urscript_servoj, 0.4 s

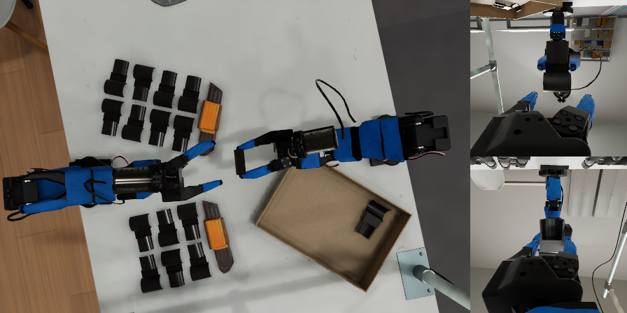R joints 5 -5 52 -47 93, 5 -9 150, 4 100 0, -100 4 -1, 40. L joints -4 -35 64 -29 92, -10 43 178, -7 -100 0, 100 -7 1, 57. Camera 1 4 710, 2 0 -100, -14 -99 -1
servoj([0.0939, -0.0896, 0.9117, -0.8215, 1.6292]) # right
rq_move(166) # right
servoj([-0.0725, -0.6051, 1.1090, -0.5030, 1.6143]) # left
rq_move(128) # left

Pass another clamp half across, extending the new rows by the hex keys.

rq_move(215) # right
servoj([-0.0780, -0.3694, 0.9452, -0.5653, 1.5875]) # left
rq_move(124) # left
